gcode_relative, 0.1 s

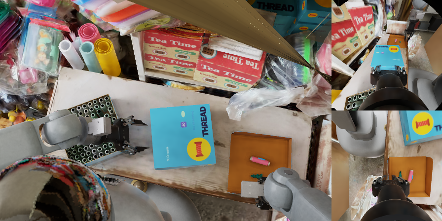R 172 -389 23, 0 0 -100, 100 7 0, 25. L 278 -19 96, 18 -67 -72, -96 -26 0, 69. Camera 80 -115 1334, 23 4 -97, 18 -98 0

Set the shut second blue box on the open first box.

T1 G91 G1 X0.9 Y-1.4 Z4.8 A0.6 B-0.4 C0.2 S26.1
T2 G91 G1 X0.0 Y0.0 Z0.0 A0.0 B0.0 C0.0 S70.2
